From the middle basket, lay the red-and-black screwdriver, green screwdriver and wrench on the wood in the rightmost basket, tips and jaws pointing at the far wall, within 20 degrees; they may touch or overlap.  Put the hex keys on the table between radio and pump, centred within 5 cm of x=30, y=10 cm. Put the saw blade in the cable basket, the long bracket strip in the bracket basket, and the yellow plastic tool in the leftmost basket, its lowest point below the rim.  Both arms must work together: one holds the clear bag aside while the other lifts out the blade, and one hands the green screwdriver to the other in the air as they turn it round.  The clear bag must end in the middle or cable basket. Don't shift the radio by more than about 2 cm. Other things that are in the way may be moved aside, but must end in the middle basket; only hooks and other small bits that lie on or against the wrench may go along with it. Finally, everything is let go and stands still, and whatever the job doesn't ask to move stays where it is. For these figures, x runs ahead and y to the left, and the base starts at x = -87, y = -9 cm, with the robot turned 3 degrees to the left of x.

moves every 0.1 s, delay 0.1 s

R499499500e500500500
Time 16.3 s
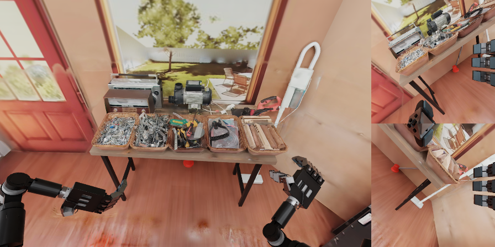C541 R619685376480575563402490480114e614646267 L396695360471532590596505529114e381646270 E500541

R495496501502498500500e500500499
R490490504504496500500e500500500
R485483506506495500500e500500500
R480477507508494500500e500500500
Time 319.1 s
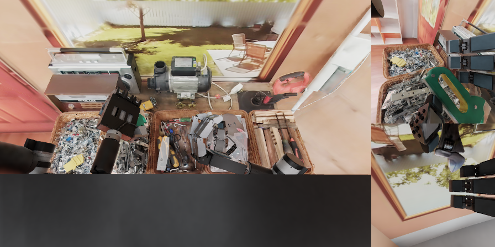C563 R526633319529465589557581513048e624635230 L438653324441581492456476587034e384637273 E500563

R514500498500501500500 L510505502500501499500
R514500498 L510504503500501498500
R513500498500501500500 L510504503
R514500497 L510505503499500499500
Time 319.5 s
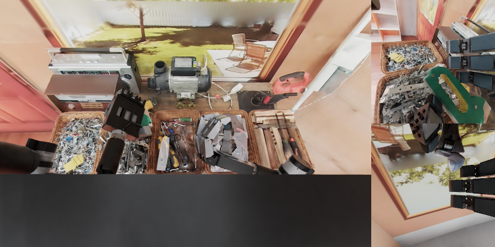C563 R532633318530465589557581513048e627634228 L442655325443582492456477587034e386637273 E500563

R510500498 L507504502
R510501498499501500500 L507503502500500499500
R512500498 L509504502
R514500498500501500500 L510505503500500498500
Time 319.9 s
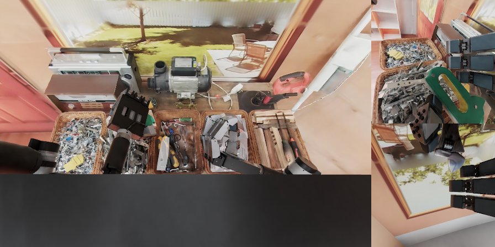C563 R537633317531466588557581511048e630632226 L446657326444583492456479587034e388638273 E500563

R514500497 L510505503
R513500497 L510504503499501499500
R514500498500501500500 L510505502
R510501498 L507504502
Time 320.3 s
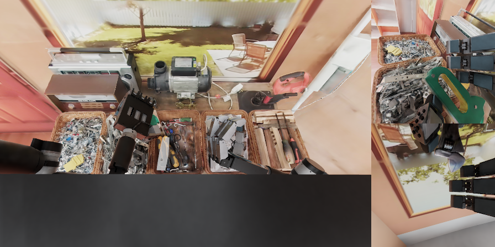C563 R543633316532465588557581511048e633630224 L450659327446583492456480588034e390638273 E500563

R510500498 L507503502500500498500
R513500498500501500500 L509504503
R514500498 L510505503
R513500498 L510506503499500499500
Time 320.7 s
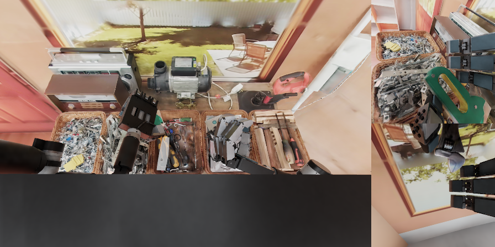C563 R548633315534465588557581510048e636628222 L454661328447584491456481588034e392638273 E500563

R514500498500501500500 L510506502
R514500497 L509506502500500498500
R510500498 L507504502
R510501498 L506504502
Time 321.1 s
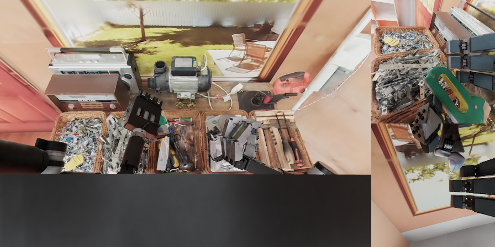C563 R553633315534465587557581510048e639625221 L457664328449586491455483588034e395638273 E500563

R513501498500501500500 L508505502500500499500
R514501498 L509506503499501498500
R514500497 L509507503
R514500497 L509507503
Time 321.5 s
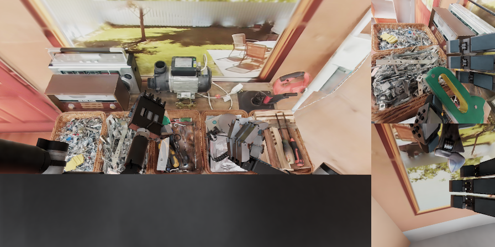C563 R559633314535465587557581509048e642623220 L461666329450586490456484588034e396638273 E500563

R514500497500501500500 L509506502500500499500
R510500498 L506504502
R509501499 L506505502500500499500
R512501498 L508507502
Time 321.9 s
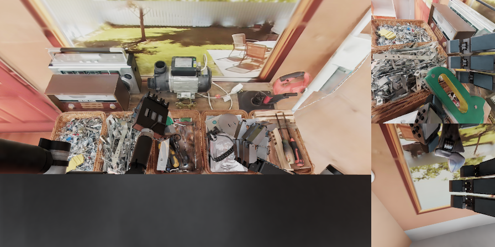C563 R564633313536465587557582509048e644621219 L464669330451587490455485588034e398637273 E500563

R514501498499501500500 L508507502499500499500
R514501498 L508507502
R514501498 L508507502500500499500
R514501498 L508508503
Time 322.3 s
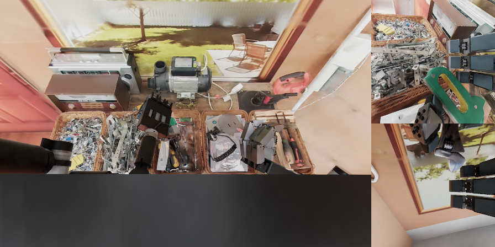C563 R569633312537466587557582507048e647619218 L467672331453587490455486588034e401637273 E500563

R510500498 L506505502500501499500
R510501498500501499500 L506505502
R513502498 L507507502500500499500
R514502498 L507508502
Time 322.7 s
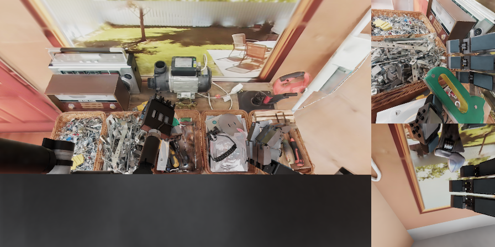C563 R574634311537466586558581507048e649617217 L470675332454588490456487589034e402637273 E500563

R513501498 L507508502500500499500
R514501498499501500500 L507508502499500498500
R514501498 L507509503
R510501498 L505506502
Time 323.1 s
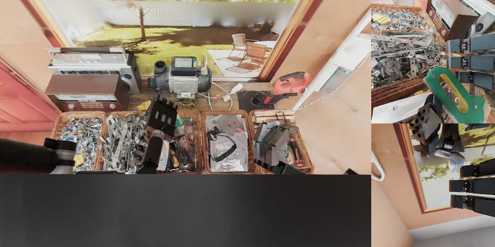C563 R580634311538467586558581506048e651614217 L473679333455589489455488589034e404637273 E500563

R510502498 L504506501
R512502499499501500500 L506508502500501499500
R513503499 L507509502
R513503498 L506508502500500499500
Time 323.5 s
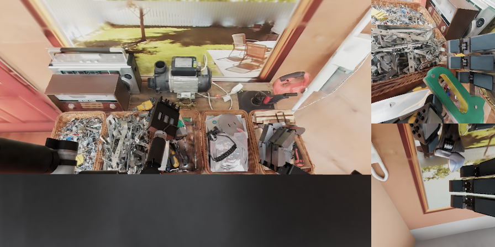C563 R585635310539467586558581505048e653612216 L475682333456589489456489589034e406636273 E500563

R513502498 L506508502
R512502498499501500500 L506507502500500499500
R510502498 L505506502
R506501499 L503503501
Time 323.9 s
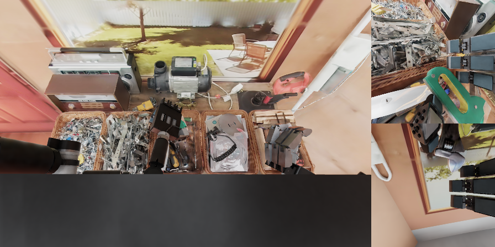C563 R590636309539468586558581503048e654611216 L478685334457590489456490589034e408636273 E500563

R505503500 L503503501
R505505501499500500500 L504505501500500499500
R505505501 L504505501
R505505500499500500500 L503504501
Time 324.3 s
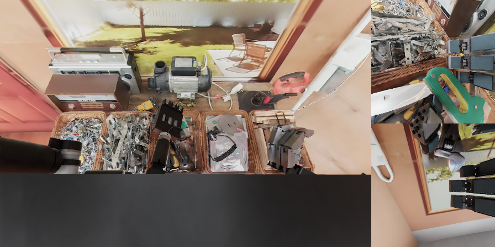C563 R593638309540469587558581502048e655611216 L479687334458590489456490589034e409636273 E500563

R504505500 L503503501499500499500
R503504501499501500500 L503503501
R503503501 L503503501
R503503500 L502503501
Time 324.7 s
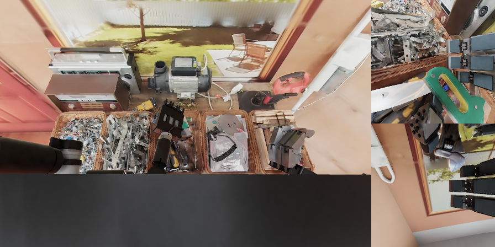C563 R594640309540470587558581501048e655611217 L480689335459590488455491589034e410636273 E500563

R503503500499500500500 L502503501
R503503500 L502502501
R503503500 L502501501
R502502500 L502501501
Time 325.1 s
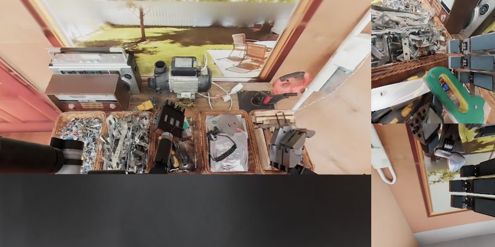C563 R596641309540471587558581500048e655611217 L481690335459590488455491589034e411635273 E500563

R501501500 L501502501500501499500
R501502500499500500500 L501502501
R502502500
R502502500 L502501500
